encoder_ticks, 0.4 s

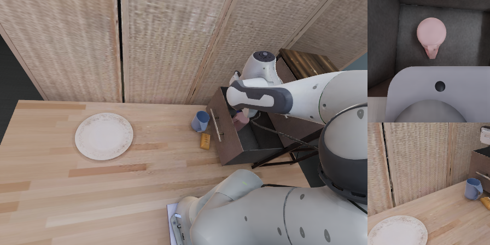R joints 35 -14 -62 -141 -39 137 130, 424 -240 255, 4 -27 -96, -99 -10 -1, 37. Camera -1 251 804, 49 -30 -82, -16 -95 26
2451,1887,1342,440,1606,3608,3524,37

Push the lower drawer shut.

2388,1782,1506,388,1519,3494,3686,38
